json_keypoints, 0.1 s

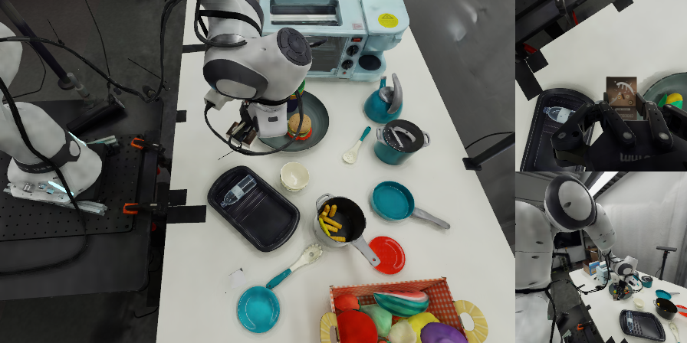R 452 58 116, -29 18 -94, 56 83 -1, 46. Camera 459 -379 747, 4 45 -89, 100 -8 0
{"arm": {"points": [486.4, 36.3, 229.2, 433.6, 30.9, 116.6, 470.3, 85.6, 116.1]}}

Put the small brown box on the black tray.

{"arm": {"points": [503.2, -47.8, 222.3, 450.9, -48.5, 109.4, 491.6, 3.3, 109.4]}}
